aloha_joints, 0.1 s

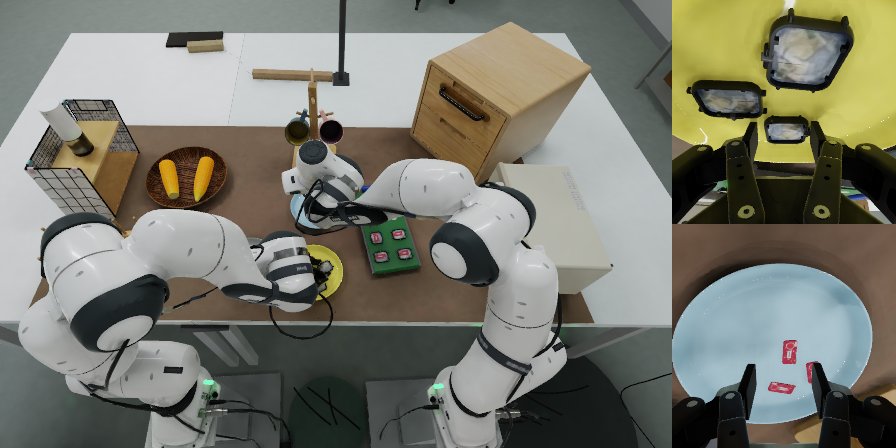R joints 22 25 16 -105 -27 141 -90, 547 37 60, 26 1 -96, 51 85 15, 47. L joints -4 3 -51 -142 -151 176 -25, 328 10 19, 35 -54 -77, 83 55 -1, 48. Camera -156 -12 1037, 53 -2 -85, -1 -100 2
[-0.063, 0.053, -0.899, -2.482, -2.640, 3.066, -0.445, 0.55, 0.391, 0.433, 0.286, -1.839, -0.463, 2.456, -1.565, 0.53]

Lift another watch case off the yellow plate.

[-0.062, 0.042, -0.899, -2.489, -2.639, 3.066, -0.447, 0.55, 0.396, 0.467, 0.285, -1.814, -0.471, 2.483, -1.568, 0.53]
